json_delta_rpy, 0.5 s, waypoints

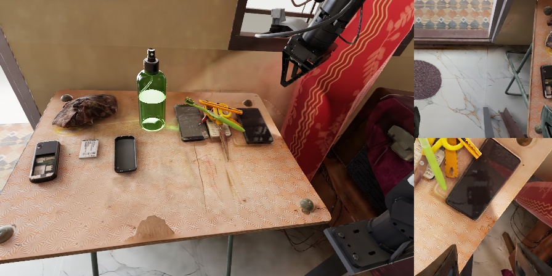R 313 -297 181, 19 8 -98, 52 -85 3, 47. L 272 446 309, 46 0 -89, 2 -100 1, 98. Camera -84 33 402, 68 -27 -68, -24 -96 14

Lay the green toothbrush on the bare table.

{"right": {"position": {"x": 26.6, "y": 101.6, "z": -75.9}, "rotation": {"roll": -2.3, "pitch": 7.1, "yaw": 16.5}, "grip": 0.28}}
